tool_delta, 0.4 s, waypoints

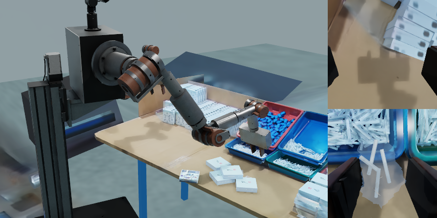R 454 829 1671, 26 93 25, 70 0 -71, 38. L -37 718 2281, 23 96 13, 89 -16 -43, 72. Base. Camera 910, 0 34 94, 100 0 0

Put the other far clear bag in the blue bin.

R540463536501505497496 L500500500500500500499 B500500500
